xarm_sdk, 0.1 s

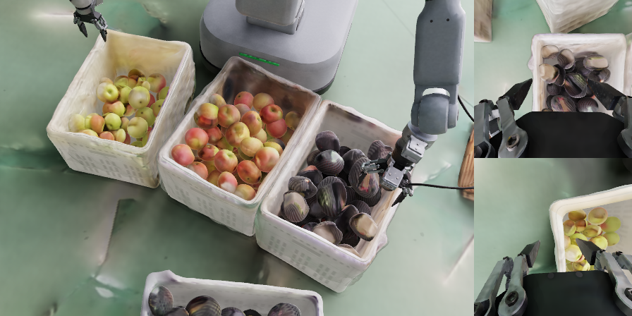R 230 -561 300, 1 5 -100, -1 100 5, 74. L 563 485 401, 34 -12 -93, -20 -98 6, 101. Camera 1193 262 1496, -48 -13 -86, -33 94 4
right.set_servo_cartesian([229.8, -560.8, 299.7, 177.1, 0.3, -179.3])
right.set_gripper_position(617)
left.set_servo_cartesian([562.6, 484.6, 400.6, 176.5, -20.7, -10.2])
left.set_gripper_position(847)

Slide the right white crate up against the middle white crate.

right.set_servo_cartesian([223.4, -559.8, 278.7, 177.0, 0.1, -179.4])
right.set_gripper_position(613)
left.set_servo_cartesian([562.6, 484.4, 400.6, 176.4, -20.7, -10.2])
left.set_gripper_position(846)
